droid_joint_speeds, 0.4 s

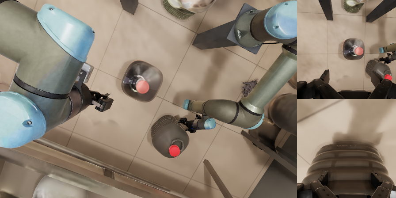R joints -81 26 51 -197 -108 28, -667 -460 134, -52 23 -82, -39 -92 -1, 88. L joints 267 -95 101 -96 -84 -3, -461 170 988, 0 -12 -99, 0 -99 12, 87. Camera -314 85 1531, -18 -14 -97, 43 -90 5

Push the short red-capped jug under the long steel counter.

[-0.02, -0.03, 0.03, -0.01, 0.01, -0.02, 0.00, 0.00, 0.00, 0.00, 0.00, 0.00, 0.00, 0.01]
